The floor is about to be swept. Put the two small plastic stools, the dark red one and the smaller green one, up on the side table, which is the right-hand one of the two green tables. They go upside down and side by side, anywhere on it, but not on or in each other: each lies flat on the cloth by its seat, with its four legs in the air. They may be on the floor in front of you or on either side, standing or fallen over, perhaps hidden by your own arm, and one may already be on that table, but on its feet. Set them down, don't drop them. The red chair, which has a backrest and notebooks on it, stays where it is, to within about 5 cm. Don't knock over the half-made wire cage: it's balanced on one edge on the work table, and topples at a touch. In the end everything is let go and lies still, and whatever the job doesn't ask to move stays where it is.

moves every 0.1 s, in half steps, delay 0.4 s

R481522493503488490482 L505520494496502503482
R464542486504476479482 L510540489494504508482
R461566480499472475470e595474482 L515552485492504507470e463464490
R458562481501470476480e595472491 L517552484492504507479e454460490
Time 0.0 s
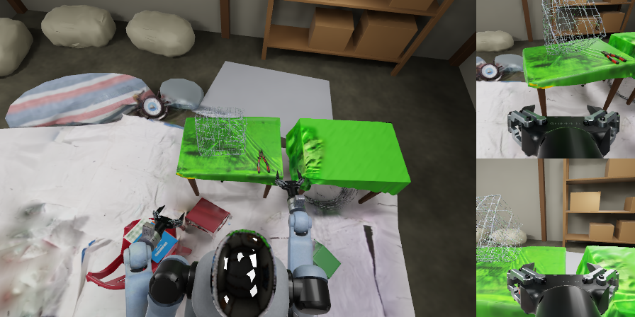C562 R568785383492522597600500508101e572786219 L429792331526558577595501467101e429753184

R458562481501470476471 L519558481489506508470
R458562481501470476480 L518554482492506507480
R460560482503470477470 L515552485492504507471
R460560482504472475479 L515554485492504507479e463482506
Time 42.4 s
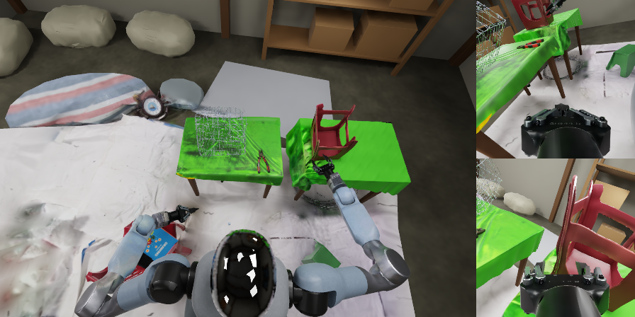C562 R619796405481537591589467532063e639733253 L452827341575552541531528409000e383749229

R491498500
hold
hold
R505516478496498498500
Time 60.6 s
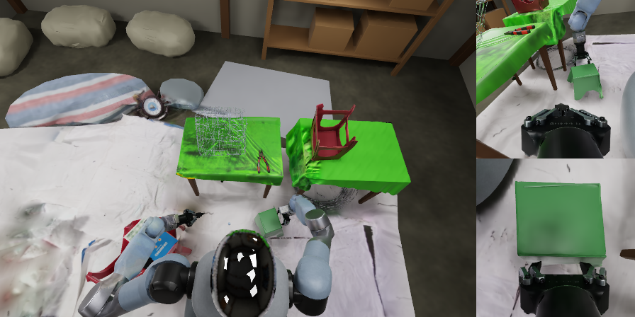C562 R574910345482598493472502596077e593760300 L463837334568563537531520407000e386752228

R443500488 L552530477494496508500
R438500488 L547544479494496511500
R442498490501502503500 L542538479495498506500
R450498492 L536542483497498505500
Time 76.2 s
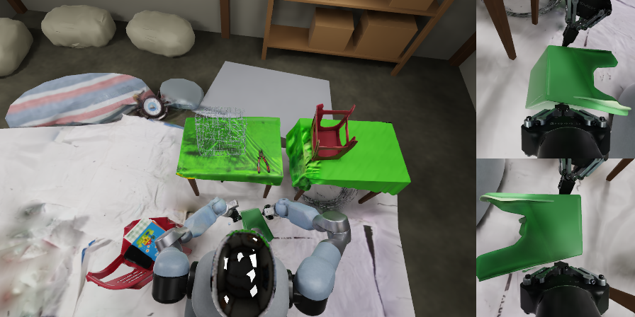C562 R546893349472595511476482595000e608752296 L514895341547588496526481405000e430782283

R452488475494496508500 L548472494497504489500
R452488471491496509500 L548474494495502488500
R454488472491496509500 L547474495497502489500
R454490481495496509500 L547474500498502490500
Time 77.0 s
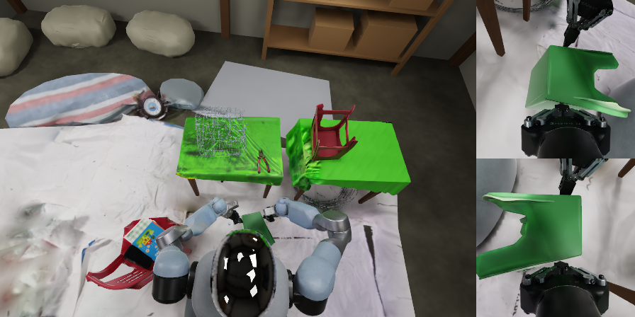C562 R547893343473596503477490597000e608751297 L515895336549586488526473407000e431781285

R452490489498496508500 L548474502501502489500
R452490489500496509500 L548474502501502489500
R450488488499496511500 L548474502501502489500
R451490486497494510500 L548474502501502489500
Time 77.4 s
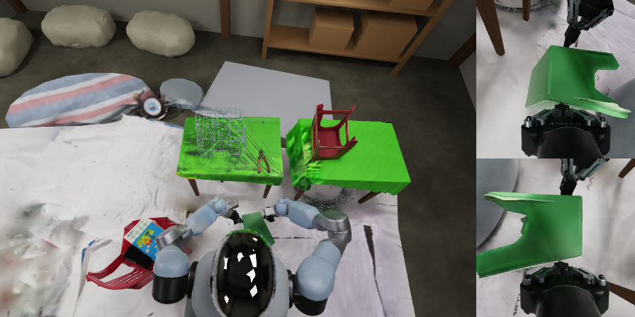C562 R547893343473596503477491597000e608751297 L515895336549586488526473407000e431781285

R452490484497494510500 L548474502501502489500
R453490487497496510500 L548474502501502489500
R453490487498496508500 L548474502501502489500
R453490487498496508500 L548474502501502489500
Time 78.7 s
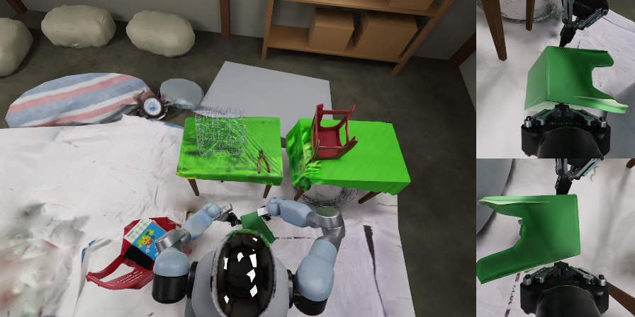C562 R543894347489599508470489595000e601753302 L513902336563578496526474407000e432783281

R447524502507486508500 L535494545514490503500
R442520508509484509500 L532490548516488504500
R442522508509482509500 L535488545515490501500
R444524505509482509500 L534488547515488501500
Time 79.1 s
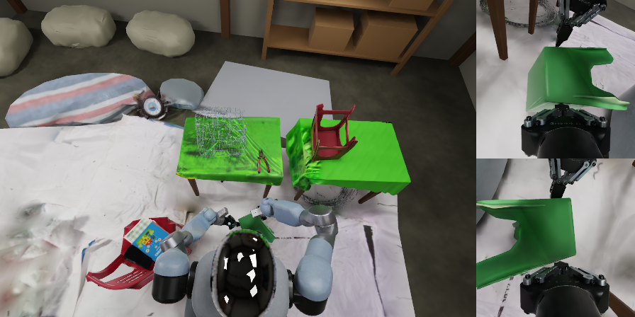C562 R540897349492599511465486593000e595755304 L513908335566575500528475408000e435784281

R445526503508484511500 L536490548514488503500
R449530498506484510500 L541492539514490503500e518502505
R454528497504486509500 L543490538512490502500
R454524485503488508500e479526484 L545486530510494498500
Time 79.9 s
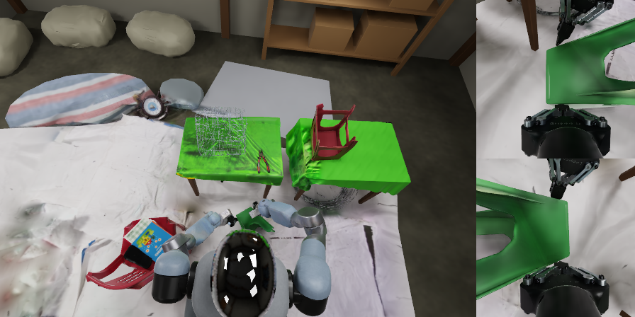C562 R533904363485595528452468582000e585761303 L508916347550584521546495412000e438785279

R501512512504498500500 L503508508503496504500
R495514502504496500500 L512504508503496504500
R497510501 L510502507
R500512496 L511502506e507494517
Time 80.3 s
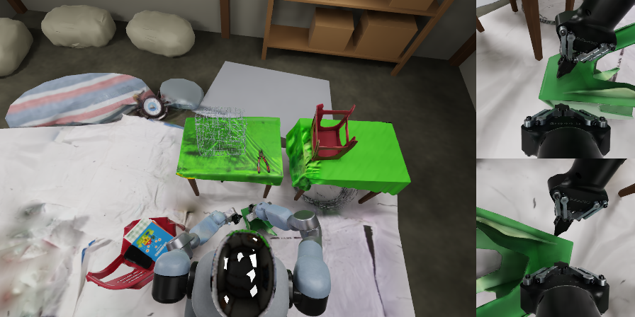C562 R525908360478594527450465579000e582765301 L514914352550582527549499413000e442785280

R497514492 L509504505e510494521
R500512491 L505504503
R500512487 L508500502
R500512482 L510498503
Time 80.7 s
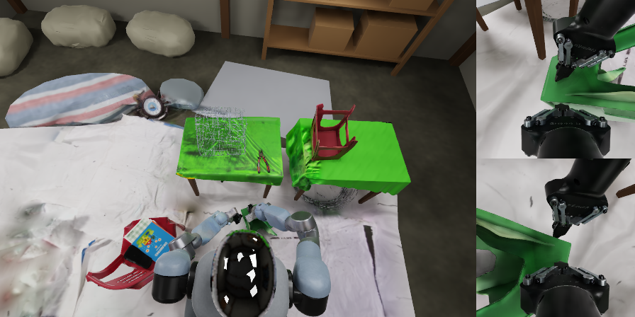C562 R522910361477593529449463578000e579767300 L515915353548583529551500414000e444785281

R499514479 L512496504
R501512480 L512496504
R502512479 L511496501
R504512479 L511494501
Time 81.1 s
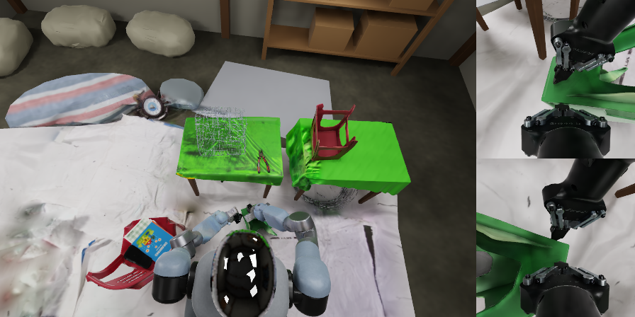C562 R521910361477593530449462578000e578767300 L515915354548583528551501414000e445785283

R504512479 L511494501
R504512479 L511494501
R504512479 L511494501
R504512479 L511496501
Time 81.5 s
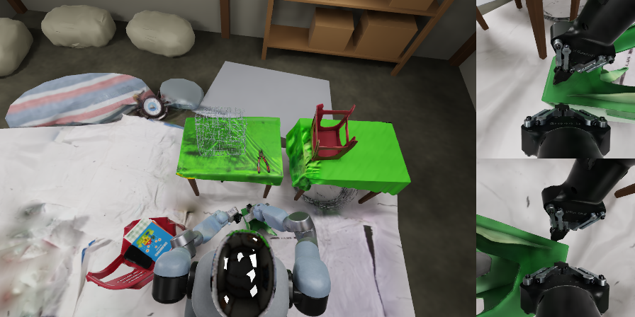C562 R521910362477592530450462578000e577767300 L515916354547583528551501414000e445785283

R503510481 L506496501
R503510481 L506498501
R505510482 L505498503
R505510482
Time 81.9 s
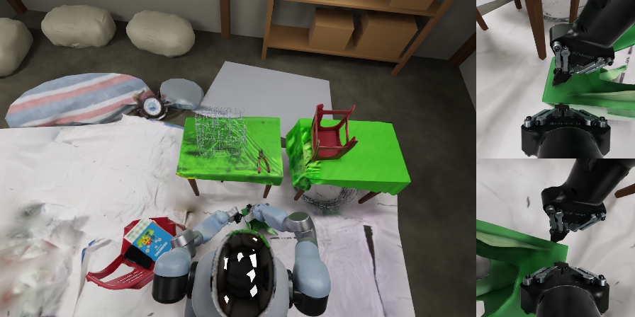C562 R521910361477593530450462578000e577768300 L516915354548583528551500414000e445785283

R505510482
R504510484
R504510484
R506488480 L486470502500502500500
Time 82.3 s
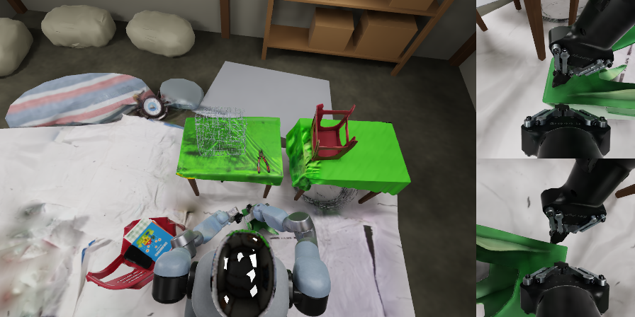C562 R521910361477593530449462578000e577767300 L517915354548583528550500414000e445785283

R507468477 L473442500
R506450483 L468428506501508498500
R504438493 L468434501498512499500
R511418483498502504500 L464434508500514500500
R518400473499504506500 L462434512502514501500
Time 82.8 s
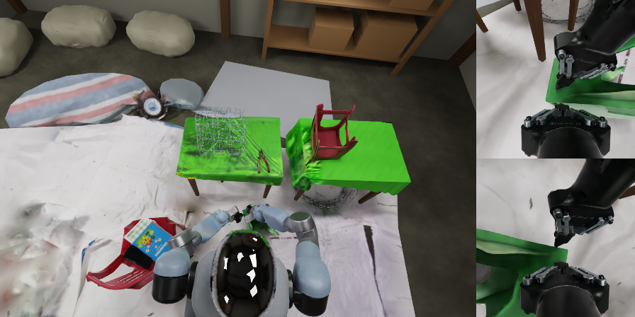C562 R522907358478593528449464578000e584764301 L514907355549583528549500413000e437783282

R525426465500514513514e594470463 L462438512501514503500
R527460457498522521509e581494439 L463440510499514502500
R523490465497516514507 L474464507499508502500
R526498471498518512508 L469466507500508504500
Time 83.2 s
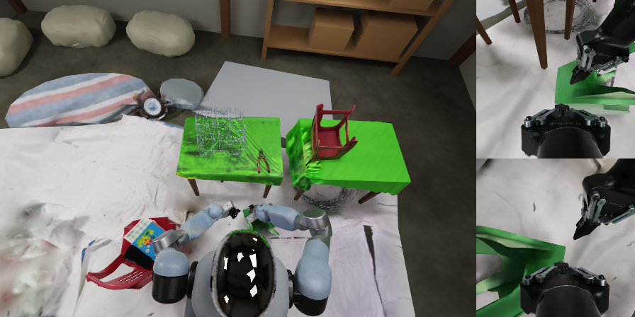C562 R527891355477593530453463580001e598758299 L508893358552582523541500409000e423779282

R528496472501524521508 L468454501498512504500
R536506469498518512506 L466464509501508503500
R536506469496518512510 L468464510501508503500
R527494474501524521509 L465456502498512504500
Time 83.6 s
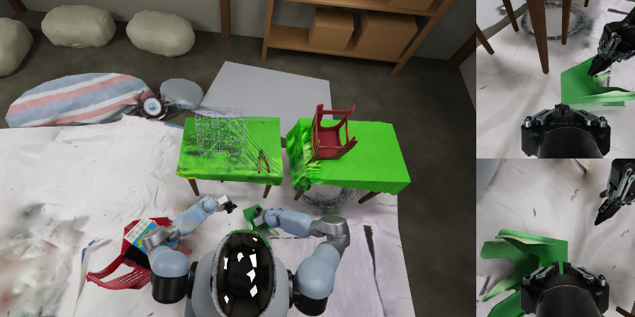C562 R531887349469589533471458586013e610756290 L505882359554582519533500406000e415775284

R536504474499518511506 L468466510501506503500e477484501
R535506467496518512510 L480492503e494498495
R531494471501526521509 L489510490
R557506455498530521515 L488512492
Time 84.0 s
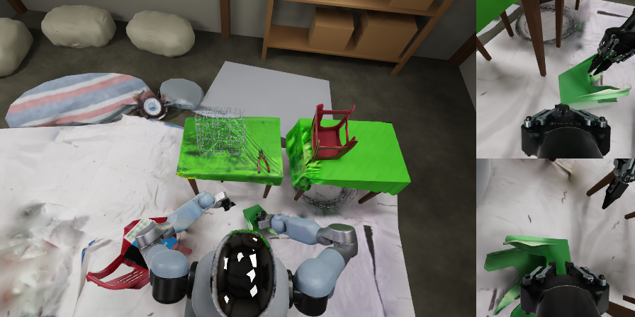C562 R537887344465586537487456589023e616756283 L501873361555582515527500404000e411771286

R550506452496530521510 L489510494
R550502460498530521515 L488510494
R548502460498530521510 L488510494
R553506458499530520506 L489508494
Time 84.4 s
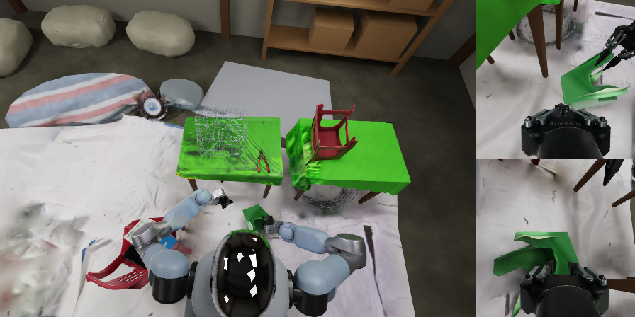C562 R545888337461582542508458590035e622756272 L500871363555582516526501404000e408770286

R553506458499530520500 L490506497
R556506457496530521500 L494504499
R555506459498530521500e510500446
R557506460499530520500e505502446
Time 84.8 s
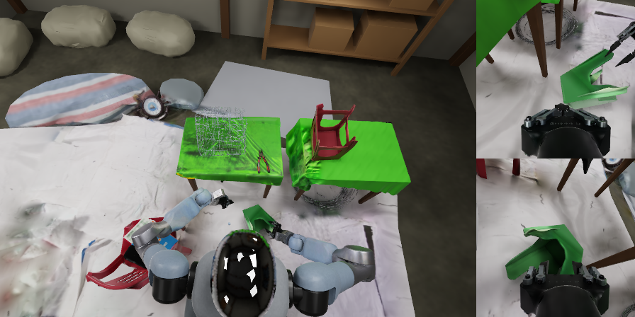C562 R555887329458575552538463585049e626755260 L499872362555582515526501404000e408770286

R557508455497530519500
R539506473497516510500
R533504479500514509500
R534498482500518513500
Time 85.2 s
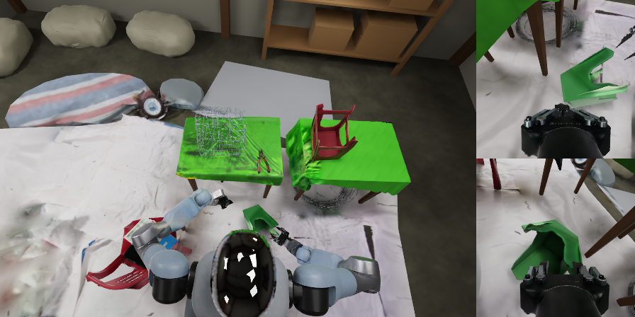C562 R564887321458568560562473574049e628755252 L498872362554582515527501404000e408770286

R537506467497518510500
R524504483500510504500
R519502490500508504500
R522500491501510507500
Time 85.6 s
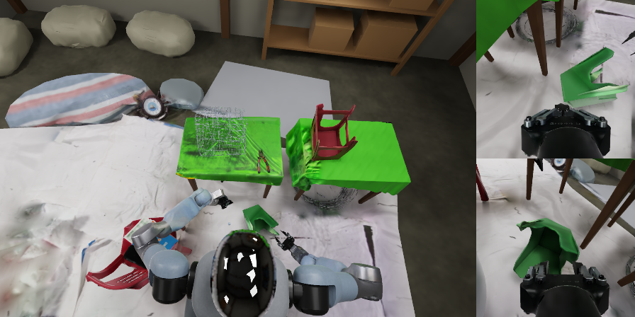C562 R569888316460565564572479567049e628755247 L498872362554583515527501404000e408770286

R519502485499508506500
R518504487498506504500
R513500493500506504500e497502480
R515502492500506504500e496504478
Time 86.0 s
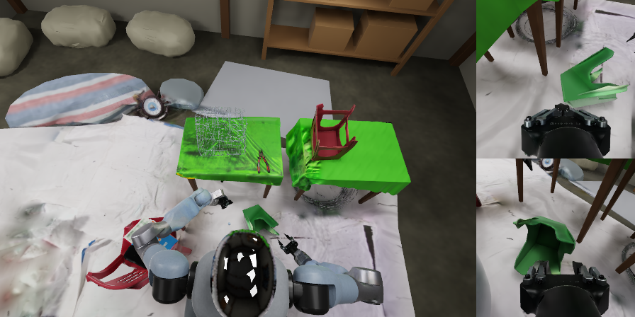C562 R574888313462563567578483560049e628756244 L498872362554583515527501404000e408770286

R514502489500506504500
R514502491501506503500
R509502496
R505502498
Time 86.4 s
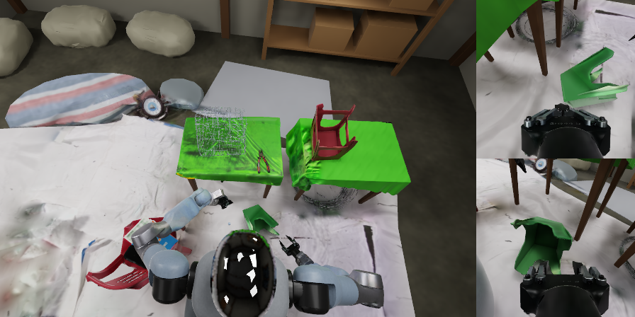C562 R576888311463562569581487557049e628756241 L498872362554583515527501404000e408770286

R504500500
hold
hold
hold
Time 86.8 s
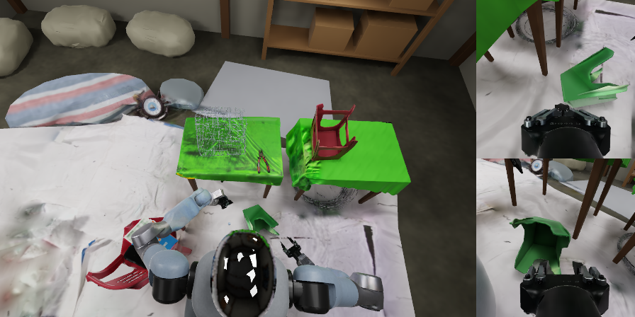C562 R577888310463562569583487555049e628756240 L498872362554583515527501404000e408770286

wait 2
R497508528488502505500
R496516556478502509500
R496502556488502505500
R494504555488502505500
R488520550478500509500
R495506554488500505500
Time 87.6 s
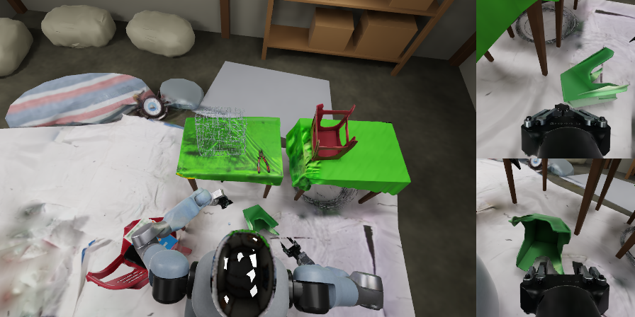C562 R577891314462567564583495555049e628756242 L498872362554583515527501404000e408770286

R493516548495502502500
R481542537489500503500
R482524536
R493528535e468532510
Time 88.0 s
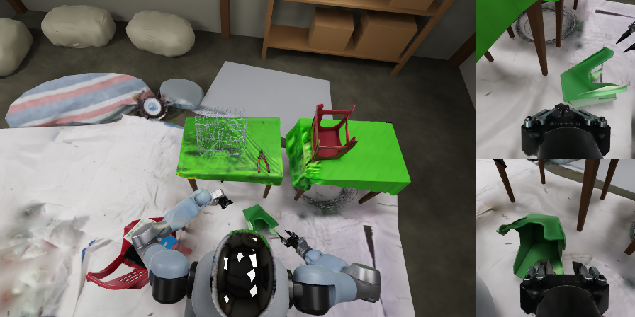C562 R576892325460571558584503554049e626758248 L498872362554583515527501404000e408770286

R487542529e458542512
R481532524
R492526520
R498526521
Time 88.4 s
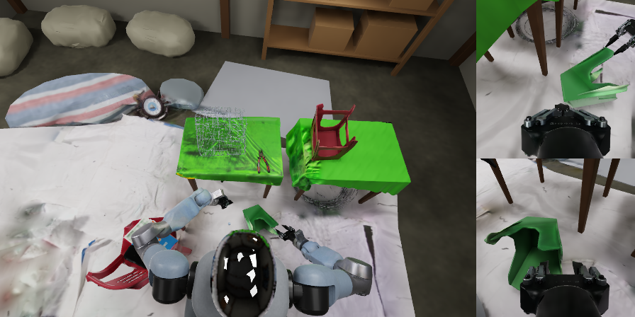C562 R572900332459573555584507554049e620764253 L498872362554583515527501404000e408770286

R487524520
R491520518
R495516513
R497508510
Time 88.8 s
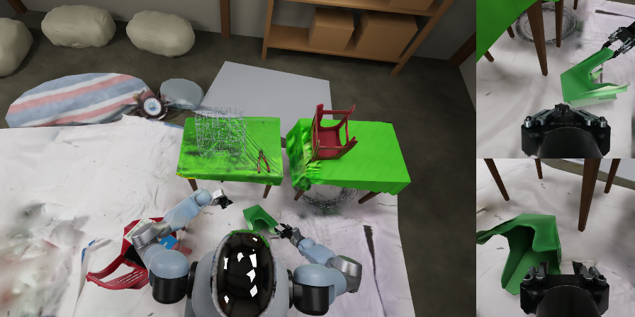C562 R569905336459573554584508553049e614769255 L498872362554583515527501404000e408770286

R496506507
R495508509
R493510510
R492510512
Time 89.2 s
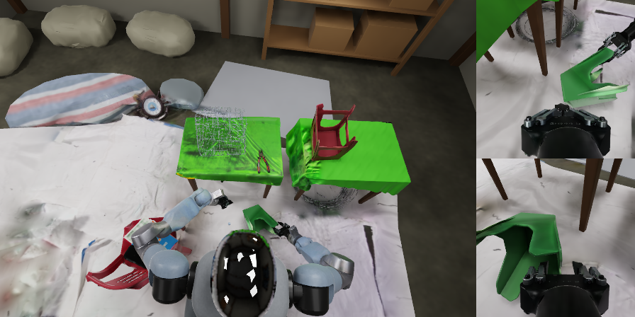C562 R568909338459573554584508553049e610772258 L498872362554583515527501404000e408770286

R494508511
R497504505
hold
hold
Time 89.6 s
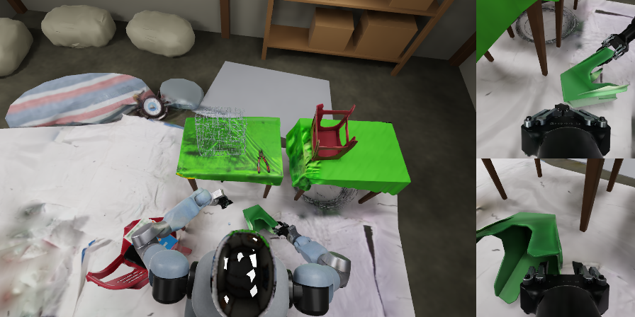C562 R566911340459573554584508553049e607774259 L498872362554583515527501404000e408770286

hold
hold
R499500502502500501460
R499500502502500501460
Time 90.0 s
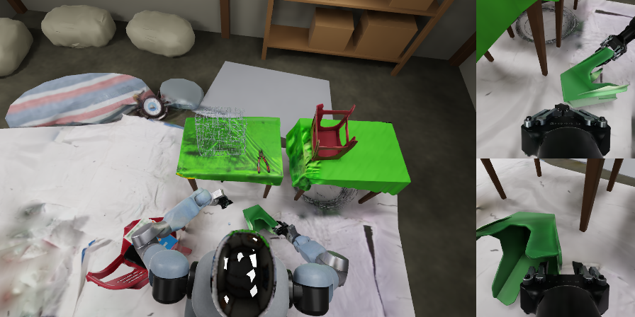C562 R566911340459573555584507553049e606775260 L498872362554583515527501404000e408770286

R500500500500500500462
R500500500500500500481
R500500500500500500495
R502500501501500498495
R502500501501500498495
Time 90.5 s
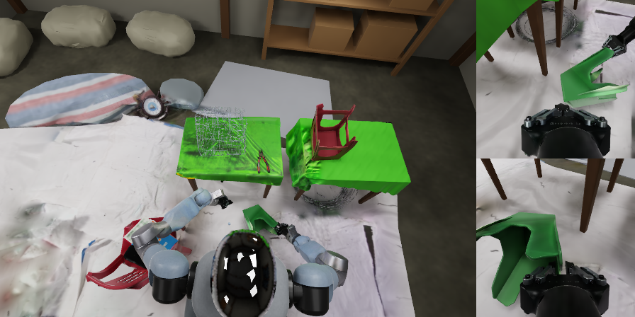C562 R566911340458573555584507554006e606775260 L498872362554583515527501404000e408770286

R500486500
R500472500
R507444499
R510424498
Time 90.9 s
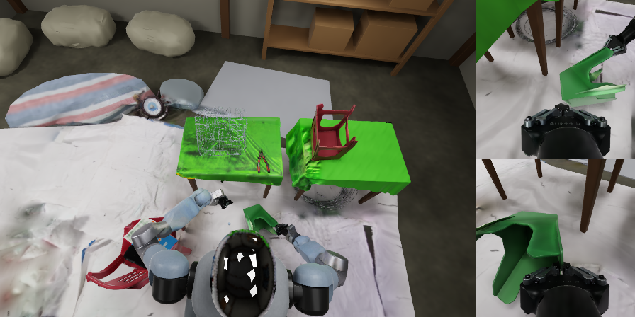C562 R566911340459573555584507554005e607774259 L498872362554583515527501404000e408770286

R519418498
R521418499
R523420499
R525420499
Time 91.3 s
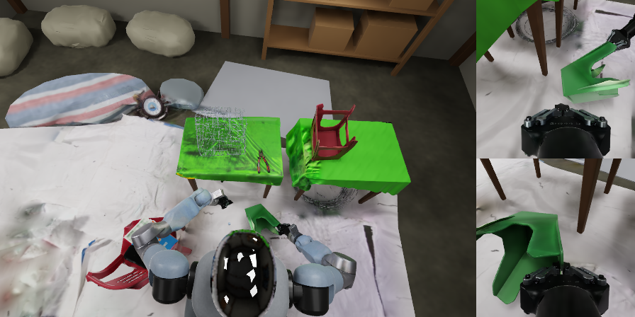C562 R571901339460574554584506554005e617766256 L498872362554583515527501404000e408770286

R509450500
R494480503e505496487
R486494502e497506489
R492496503
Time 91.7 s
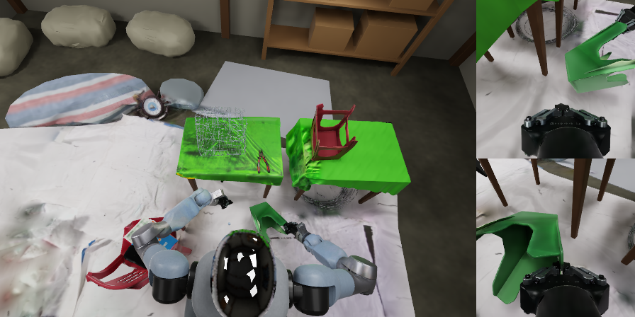C562 R579887338460574555584506554005e627757252 L498872362554583515527501404000e408770286

R491494504
R491496504
R494496503
R498498504
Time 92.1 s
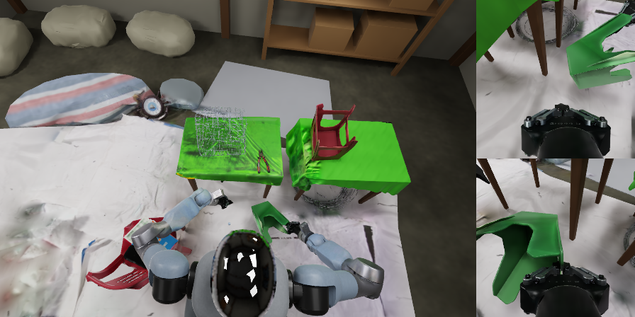C562 R578886338460573555584506554005e629755250 L498872362554583515527501404000e408770286

R498498504
hold
hold
hold
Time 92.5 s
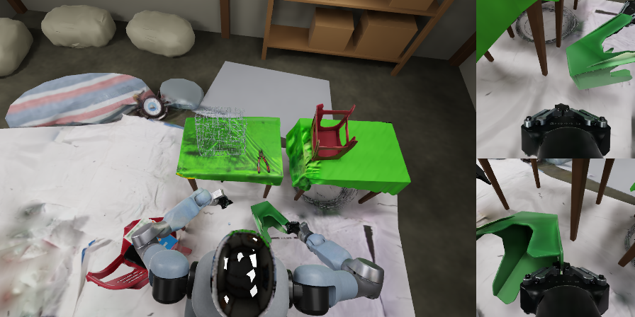C562 R578885338459573555584507554005e629754250 L498872362554583515527501404000e408770286

hold
R518462487503494486495
R536422474508488472495
R540402467509484469495
R526404462508482471495
R520404461508482471495
R530404464508484468495
